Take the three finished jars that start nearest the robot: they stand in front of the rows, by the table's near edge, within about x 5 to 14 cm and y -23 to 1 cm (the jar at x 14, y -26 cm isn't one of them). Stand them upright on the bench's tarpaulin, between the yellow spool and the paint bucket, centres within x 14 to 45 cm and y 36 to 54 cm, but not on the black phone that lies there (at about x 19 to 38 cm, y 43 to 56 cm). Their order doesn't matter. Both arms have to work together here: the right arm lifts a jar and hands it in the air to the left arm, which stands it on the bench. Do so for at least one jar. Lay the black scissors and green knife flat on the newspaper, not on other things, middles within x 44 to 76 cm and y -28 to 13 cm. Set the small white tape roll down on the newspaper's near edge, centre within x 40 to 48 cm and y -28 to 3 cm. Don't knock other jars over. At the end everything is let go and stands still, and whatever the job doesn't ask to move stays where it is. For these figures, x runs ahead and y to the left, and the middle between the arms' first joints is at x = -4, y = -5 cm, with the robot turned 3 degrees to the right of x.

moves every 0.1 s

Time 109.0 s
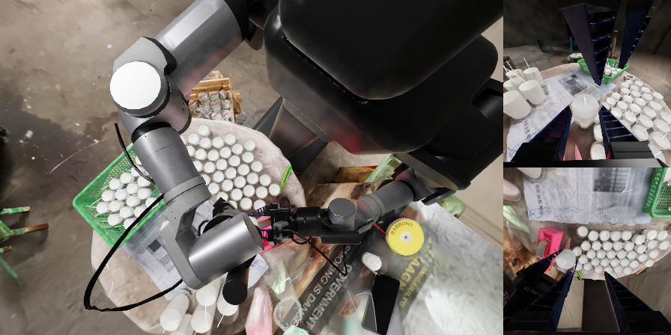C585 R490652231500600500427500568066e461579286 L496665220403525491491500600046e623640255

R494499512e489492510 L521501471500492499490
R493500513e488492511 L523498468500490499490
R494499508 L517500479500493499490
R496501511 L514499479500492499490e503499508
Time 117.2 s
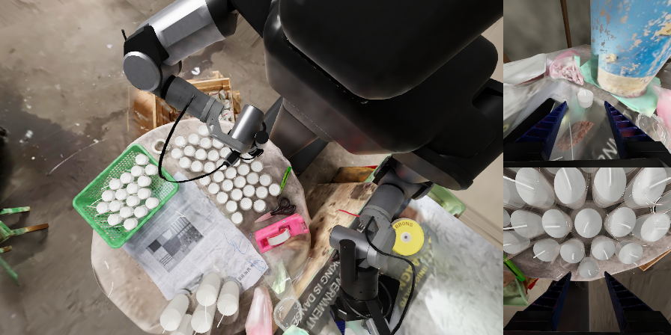C585 R499705292500600500428500569066e445610321 L576650145510526404401500489074e612645257

R500506503
R501504503500500500460
R501502503500500500460
R502501504501500500460
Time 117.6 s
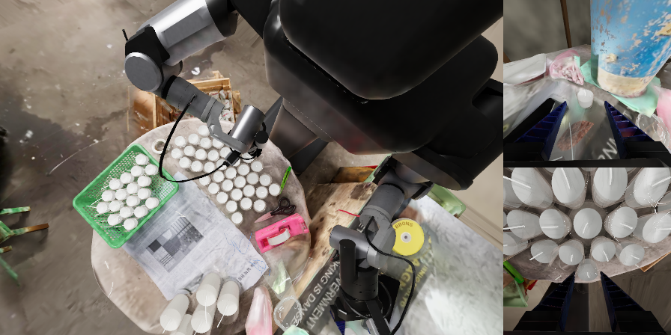C585 R499706292500600499428500569050e445610321 L576650145510526404401500490074e612645257

R501500503501500500460
R501500503501500500460
R500500503500500500460
R502490505
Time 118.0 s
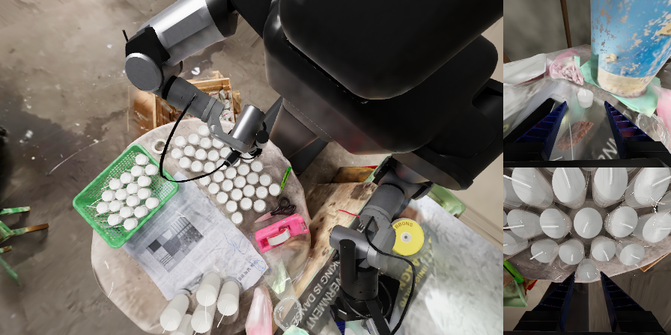C585 R499705293500600499428500569050e445610321 L576650145510526404401500490074e612645257

R505480508501500499490
R506466507502500498490
R505457507503500497490e492484504
R503458503503499496490e492484504
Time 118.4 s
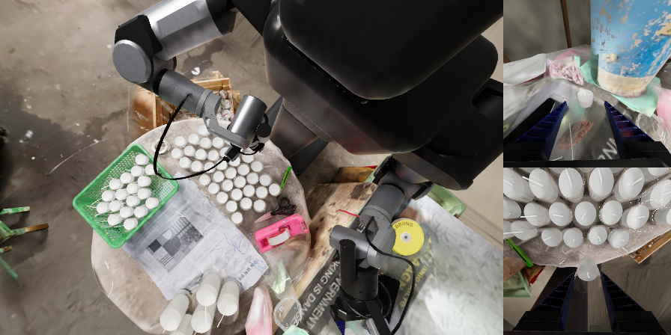C585 R501691296503600504428500569050e442605322 L576650145510526404401500490074e612645257

R501463500504500495490
R499479498502500498490
R498494497
hold
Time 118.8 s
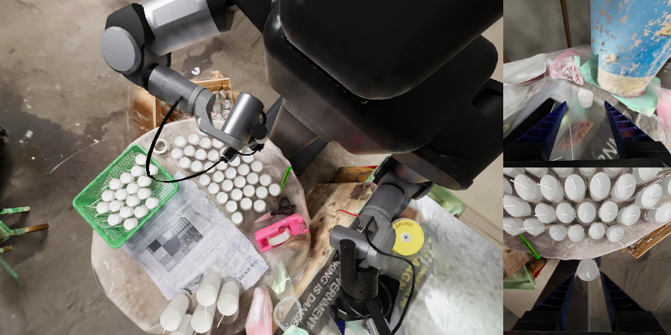C585 R501684296506600506428500569050e441600321 L576650145510526404401500490074e613645258

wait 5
R498496491 L490500508500506500510
R495492481 L480500517500512500510
R492490473 L474500523500516500505
R492491473 L472500524500517500500
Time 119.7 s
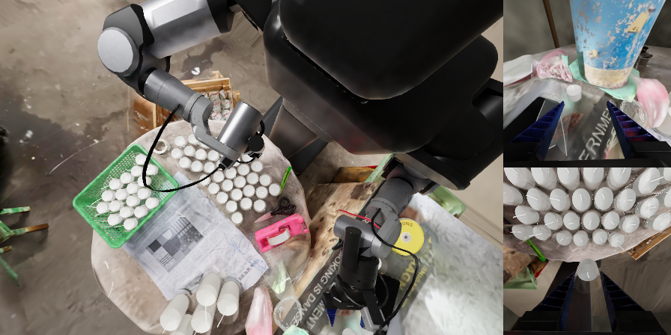C585 R499681289506600507427500569050e441598318 L568651152493526404400500507084e619643262

R494493481 L480500517500512500500
R494492480 L480500517500512501500
R493490475 L474499521500516501500
R494492477 L481500517500512500500
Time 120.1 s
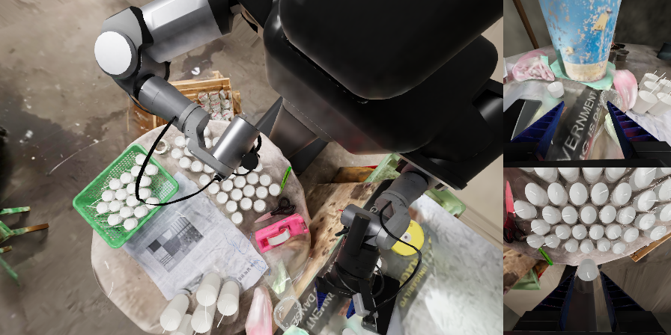C585 R497677280506600506428500569050e442596314 L559651159475526407403500526084e627638265

R494492478 L481500517500512500500
R493490475 L474500522500516500500
R493492478e504501492 L481500517500512500500
R494492479e505502492 L481500518500511500500
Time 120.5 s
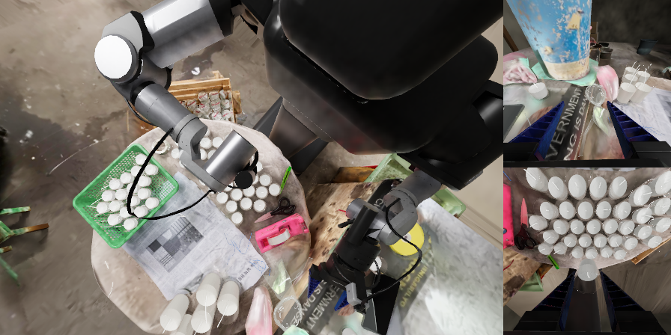C585 R494674271506600506427500569050e444595309 L550651166458526413410500543084e633633265

R494491475 L475500524500515500500
R494492478 L481501520500512500500
R494492479 L483502519500512500500
R494491476 L477502525500515500500
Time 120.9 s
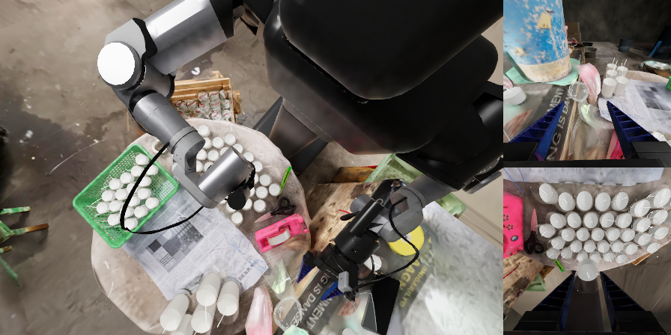C585 R492671263506600507427500569050e446594305 L542652175442526423420500560084e638628263

R494491478 L482502521500512500500e508492498
R495492479 L482502522500512500500
R496491475 L480502526500514500500
R497492477 L483503523500512500500
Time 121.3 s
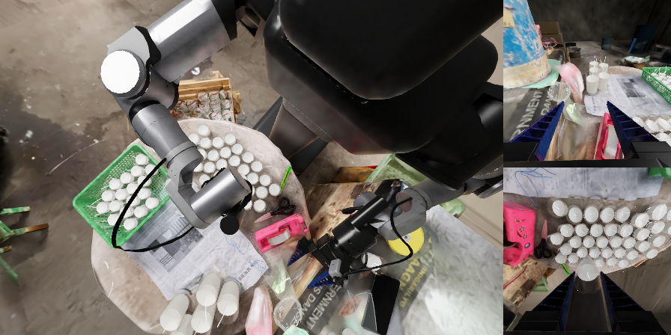C585 R490668253506600506427500569050e449592299 L534653185429526435432500574084e642624261

R497493478499501501490 L484504524500512500500
R498493476 L482505528500514500500
R499493478 L484505526501512500500
R501494478498500501490 L485506526501512500500
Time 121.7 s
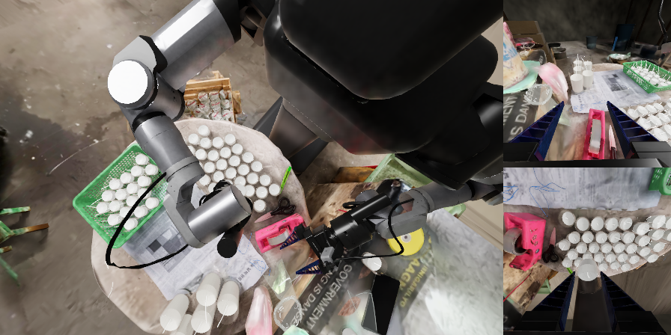C585 R490665244505600505427500569050e454590293 L527655196418526449447500585084e644620257

R503495476e513490485 L483505530500514500500
R504495476498500501490e514490485 L485505528500513500500
R502496479498501502490 L485505529500512501500
R504497479 L483506531500513501500
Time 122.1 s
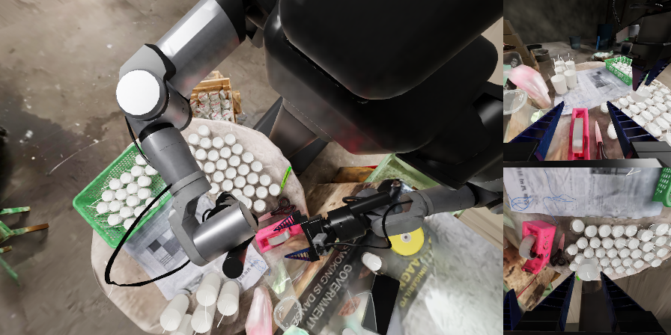C585 R491663235503600503427500568050e459587287 L521657208410526465464500593084e645618252

R504497480498500502490 L484506530500513500500
R504497481 L483505528499513500500
R505498482498500502490 L482505530500513500500
R504498483 L482505529500513500500
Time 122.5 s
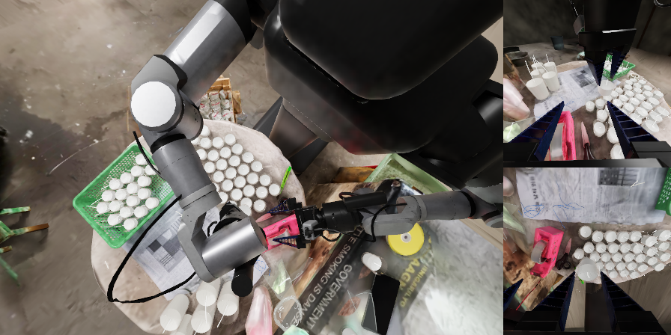C585 R494662228501600501427500568050e465586283 L514660221405526483482500598084e642617244

R502499490 L476507522500510501500
R500500496 L470508516500508501500
L470507513500506500500
L473505506500503500500
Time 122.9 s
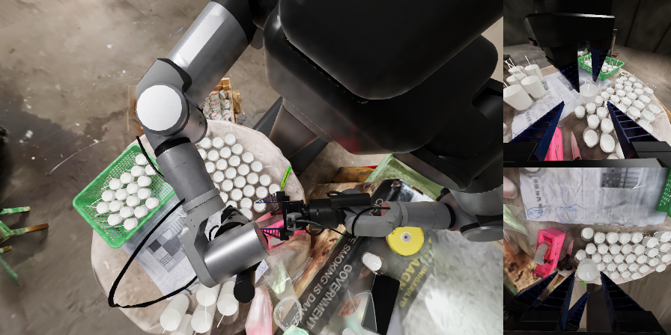C585 R494662226500600500427500568050e467586281 L503664227404526492492500600084e634622236

L476504501
Re499494500 L479503499
Re499493500 L483503499
R497499500 L489501500
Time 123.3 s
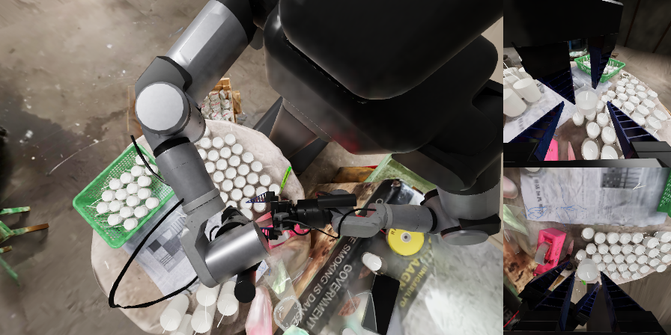C585 R494662226500600500427500568050e467585281 L496666227404526493492500600084e627626233

L491501500
L491500500
L491500499
L491500500
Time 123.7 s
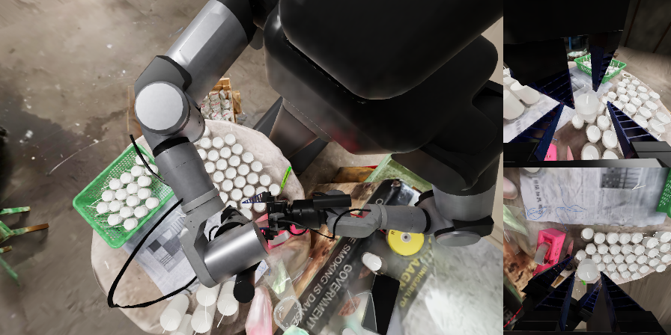C585 R494662226500600500427500568050e467584281 L493666226404526493492500600084e625628232

L491501500
L491500500
L494500500
L496499500500500501460
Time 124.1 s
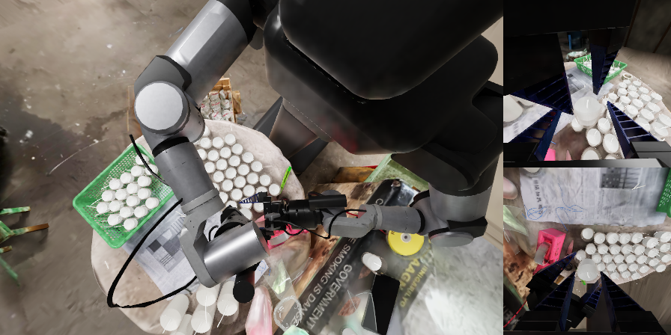C585 R494662226500600500427500568050e467584281 L491667226404526493492500600077e622629231

L498499500500500501460
L499498500500500501460
L499498500499500500460
L498497499499500500460
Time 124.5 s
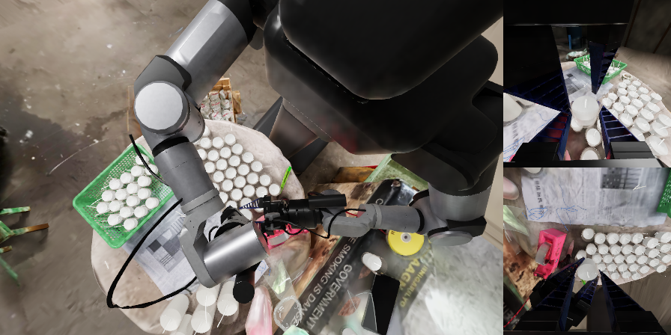C585 R494662226501600500427501568050e467584281 L491667227404526493492499600046e622629231

L498497499499500501460
L499497499499500501460
L499497499
L499497499
L499497499
L499497499
L499497499
L499498499
L499498499
L499498499
L499498499
L499498499
L499498499
L499498499
L499498499
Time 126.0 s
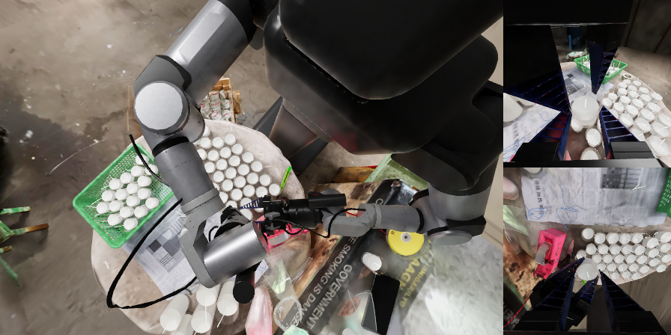C585 R494662226501600500427500568050e467584281 L491667227404526493492500600046e622629232

R500501501500500500517 L499498499
R500501501500500500517 L499498500
R500501501500499500514
R504501499 L499498503
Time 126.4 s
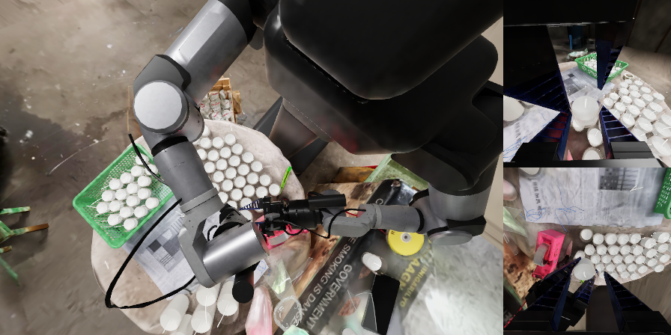C585 R493662226499600500427499568064e467584281 L491667226404526492492501600046e622629232

R504501499 L499498503
R504501499 L499498503
R504501499 L499498503
R504492499 L499498503
R504483499 L499498503
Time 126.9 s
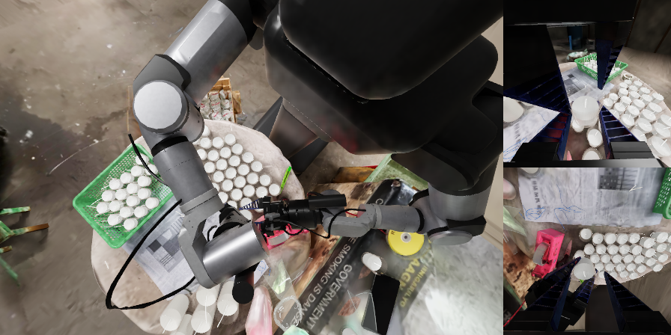C585 R493661227500600501427499568065e466583281 L490666226404525492492501600046e623629232

R503473499
R500468498 L501505501
R492479506 L513505490
R486490515 L523503480
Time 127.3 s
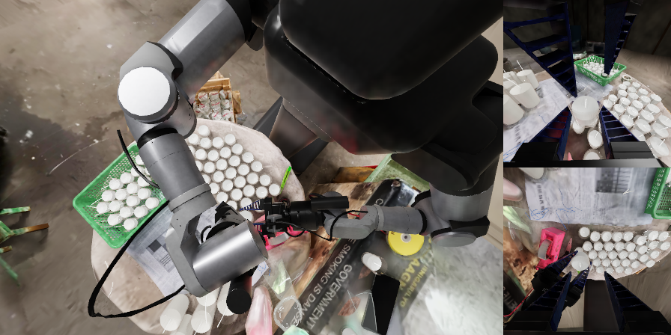C585 R491652229500600501427499568065e463579284 L492665224403524493493501600046e624628231

R487497516 L523505478501498498490
R488499514499500499500 L522502479501494498490
R485500516 L526500476501492499490
R482500518498501500500 L528498474501491499490
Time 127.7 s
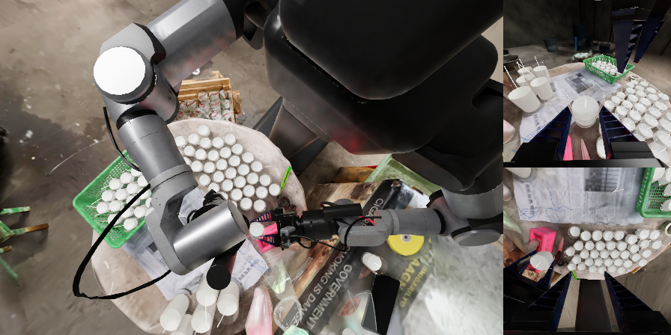C585 R483652237499600501427499569065e455579291 L502664215404525486485500599046e631623234

R489499511e487493514 L520500482500494499490
R487502510498501500525e488494514 L519498482500492499490
R481503513498502501525 L524496477501488499490
R477506517499503501514 L527495474501487499490
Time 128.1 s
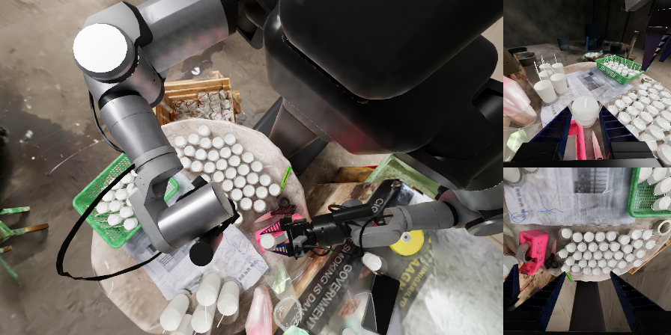C585 R476654244498600500429499571089e449578298 L510661206407525473472500596046e637622240

R488503509 L516499485501492499490
R487504508498502501500 L516498485501492499490
R481507511497502501500 L522496479501489500490
R476510516498503501500 L527495474501486500490
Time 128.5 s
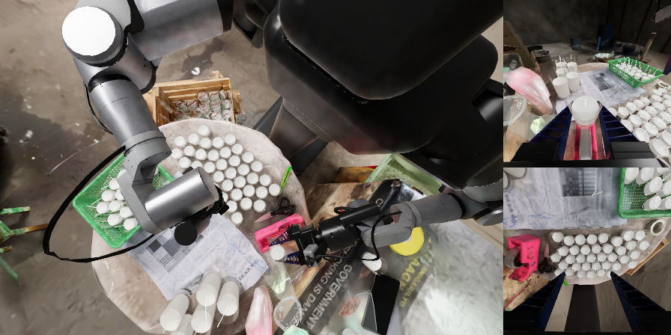C585 R468657249497600498432499573089e444578306 L517659197412525460459500591046e640622246

R475510516498504502500 L527496474501485499490
R474510515498504502500 L526495474501486499490
R478509513498503501500 L523496477501488500490
R477510514497503501500 L522497477500487500490e498510521
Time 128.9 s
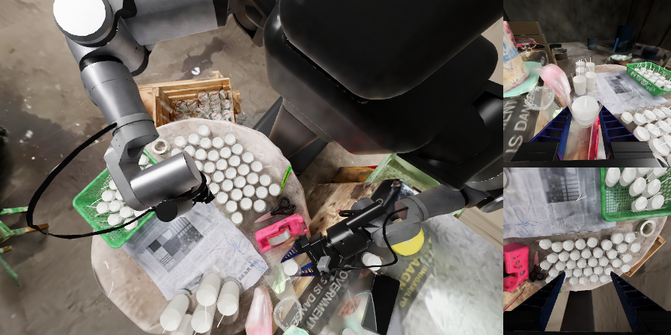C585 R458662256494600497436498577089e440579315 L527656187421525444442500582046e641623254

R474511515497504502500e491508526 L523498477501485499490e494513522
R477510514498504502500e493508522 L520499480501487500490
R479509513498503501500 L518499481501487500490
R475509514497503502500 L520500479501486499490
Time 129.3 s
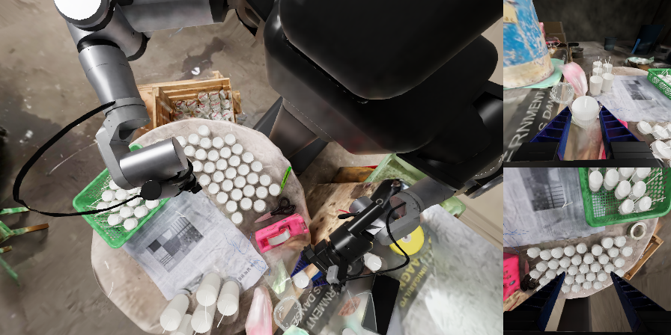C585 R447666263490599495440498580089e437581324 L535654178434525429427500568046e638629261

R476509514498504502500 L517498481500488500490
R477510514498504501500 L516499481500487500490
R474510514497504502500 L517501480501485500490
R475509514498504502500 L514500483501488500490
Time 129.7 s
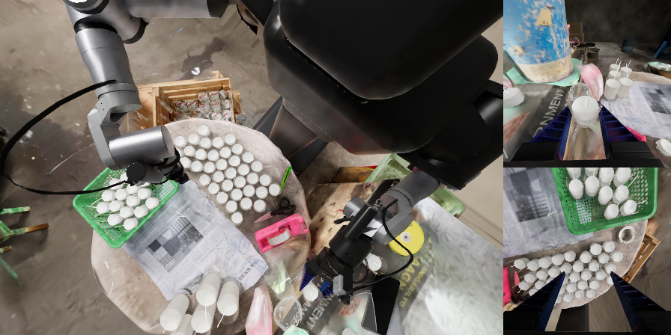C585 R437671270487599494445498584089e435582333 L542653169448525418415500553046e631635265

R477509513498503501500 L513500483501488500490
R473510514497504502500 L514501481501486500490
R474510514498504502500 L512503484501487500490
R475510514498504502500e500506517 L513503484501487500490
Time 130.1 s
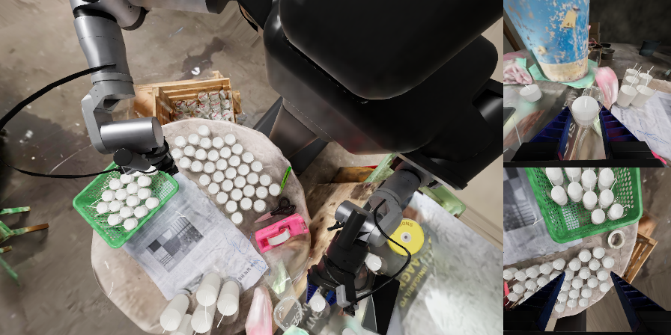C585 R427676277484599493450498586089e435582340 L547653162465525410407500536046e622641266

R472510514497504502500e501506518 L514503482501486500490
R475509513497504502500 L512503484500488500490
R474508513497504503500 L512504484501488500490
R472510514497504502500 L516506481501486500490
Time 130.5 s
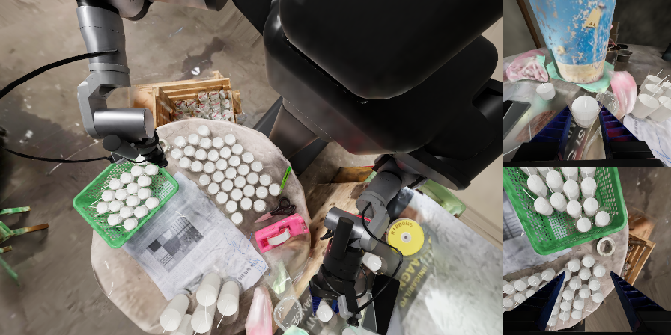C585 R417680284481598491454499589089e435584346 L553652155482525405402500518046e613646265

R474509515498504502500 L513504483501488500490e486504482
R476510513498504502500 L516512483501491500490e500498481
R476511512498504502500 L520516480500493499490
R476511513498504502500 L523521481501494498490
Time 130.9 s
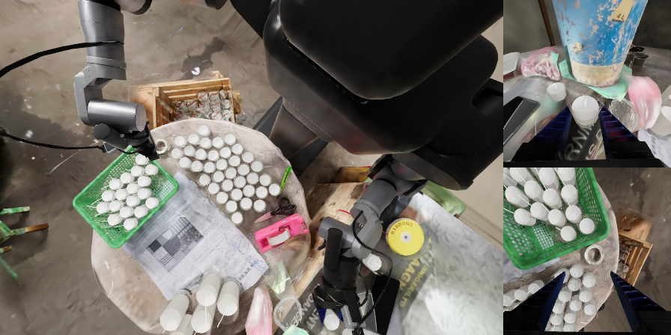C585 R407685290478597491460500591089e436585349 L560656147495525403400499505046e610647260

R480516509498503502500 L514519488501497499490
R482523508499503502500 L507520495
R491515503 L503514499501500499530e506497496
R496503499 L503509501501499499530e506497496
